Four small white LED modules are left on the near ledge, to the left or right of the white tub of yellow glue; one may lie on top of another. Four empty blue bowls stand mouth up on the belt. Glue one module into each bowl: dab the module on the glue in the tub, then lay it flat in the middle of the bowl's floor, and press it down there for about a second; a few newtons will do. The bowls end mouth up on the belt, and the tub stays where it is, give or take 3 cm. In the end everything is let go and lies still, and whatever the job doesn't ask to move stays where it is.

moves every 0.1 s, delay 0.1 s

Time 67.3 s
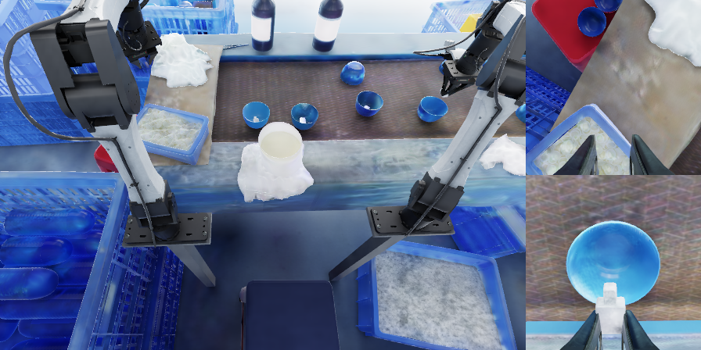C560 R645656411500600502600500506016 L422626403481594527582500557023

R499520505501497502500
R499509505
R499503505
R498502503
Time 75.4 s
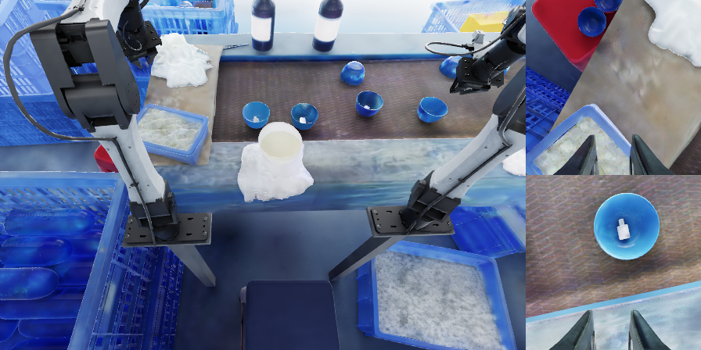C560 R637637396503595531598502483024 L422626403481594527582500557023

done
